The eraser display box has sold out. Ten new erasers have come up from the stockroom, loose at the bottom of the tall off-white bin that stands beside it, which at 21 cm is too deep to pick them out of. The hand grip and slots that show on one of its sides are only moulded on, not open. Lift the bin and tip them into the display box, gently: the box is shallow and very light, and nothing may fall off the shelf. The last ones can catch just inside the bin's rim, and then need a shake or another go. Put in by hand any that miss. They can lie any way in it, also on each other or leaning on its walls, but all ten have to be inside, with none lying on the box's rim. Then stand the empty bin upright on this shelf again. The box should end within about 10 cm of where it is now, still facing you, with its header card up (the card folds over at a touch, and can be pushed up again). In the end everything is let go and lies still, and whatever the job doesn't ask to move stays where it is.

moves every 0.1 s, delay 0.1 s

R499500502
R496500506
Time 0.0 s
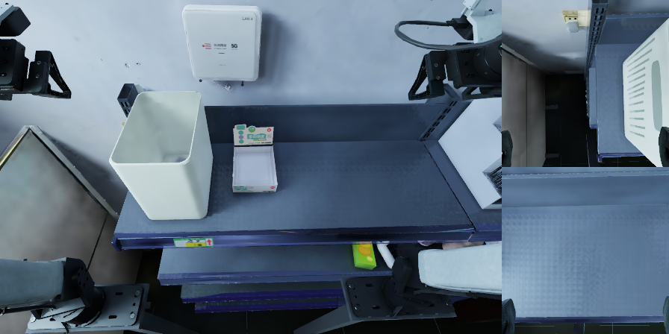C552 R586565341497588547600502503098 L410565338500588548600498502098

R491501513499501499500
R482502521498501498500
R476500529499503497500
R469498534501505496500
R461498536502507495500
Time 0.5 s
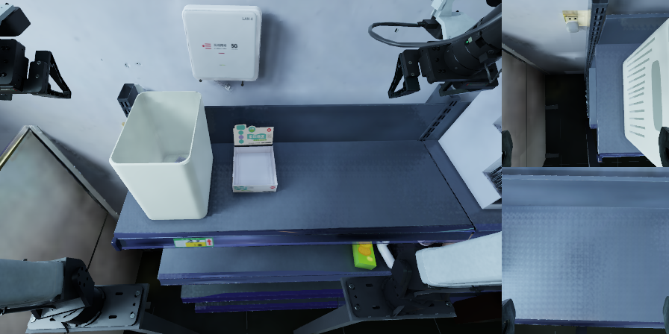C552 R578568348497590543600500507098 L410565338500588548600498502098

R452500537504508494500
R442501537506509494500
R433502533508510494500
R423502527511511495500
R415503519514511496500
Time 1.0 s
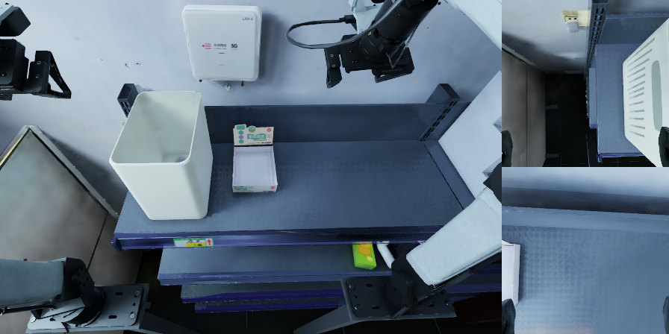C552 R550571361503590544599492508098 L410565338500588548600498502098

R410503510516511498500
R408503500518510501500
R408502490520510503500
R412502480521509505500
R417501473521508508500
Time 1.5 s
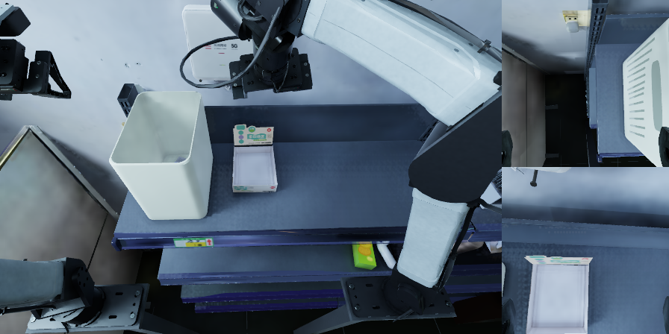C552 R507577359505582558599488507098 L410565338500588548600498502098

R427500469520507509500
R438499469518506510500
R450498472516506510500
R464496478513505509500
R477494488510505507500
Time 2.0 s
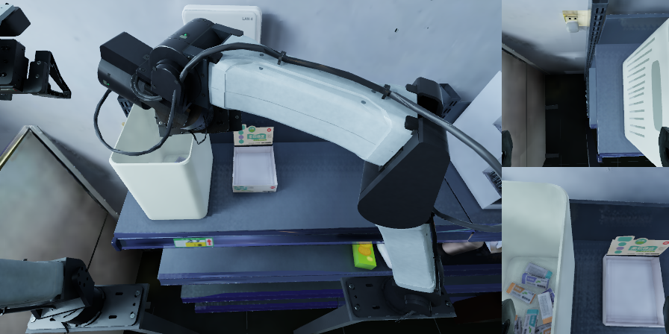C552 R478582343499570571600495506098 L410565338500588548600498502098

R489492497508505505500
R496492503506505504500
R499494504505504502500
R498495503504502501500
R498496502504502501500
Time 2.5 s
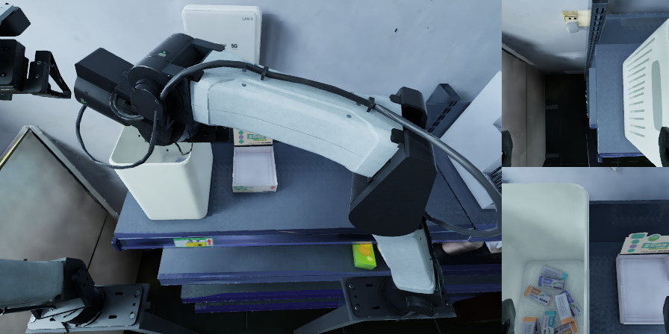C552 R474581340498566575600500503098 L410565338500588548600498502098

R498496502503502501500
R498497501503501501500
R498498500
hold
hold
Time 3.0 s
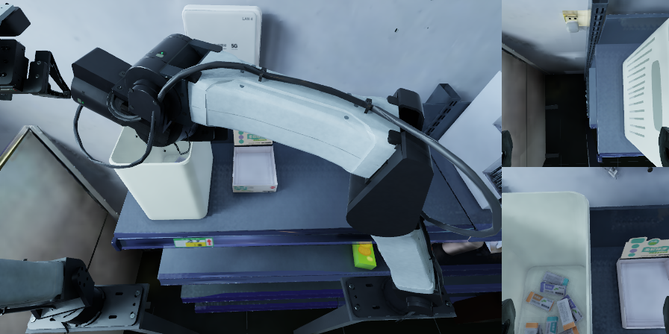C552 R473580341498564577600501502098 L410565338500588548600498502098

hold
hold
hold
hold
R501511504497500499478
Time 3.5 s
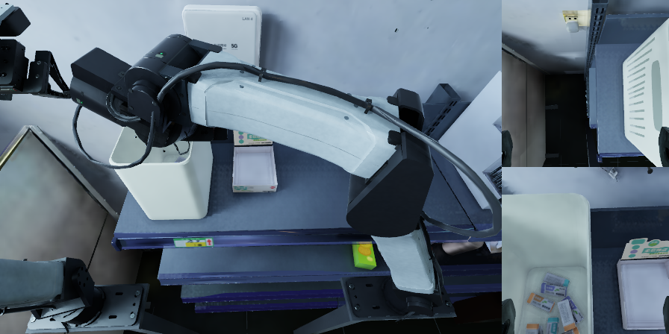C552 R473580341498564577600501502098 L410565338500588548600498502098

R501522508495500499478
R502531511493500498466
R503535512491499498475
R504529512492499498467
R504525508492498497478
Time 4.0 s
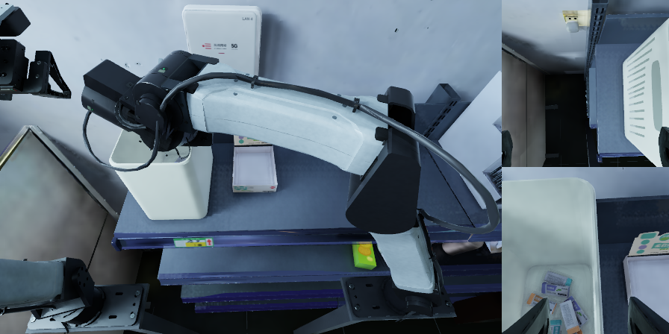C552 R472587344498566575600503501046 L410565338500588548600498502098

R503516504494498497478
R502512502495498498488
R502510502496498498495
R503510502496498497500
R503509502497499497500
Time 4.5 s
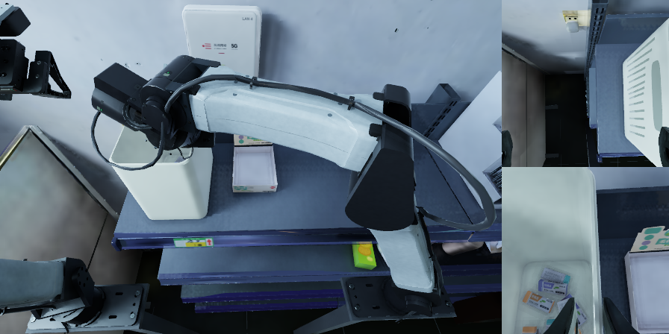C552 R472590345497568573600503501018 L410565338500588548600498502098

R503508503497499497500
R503507502497499498482
R502506501498499498482
R500504499
R499504498
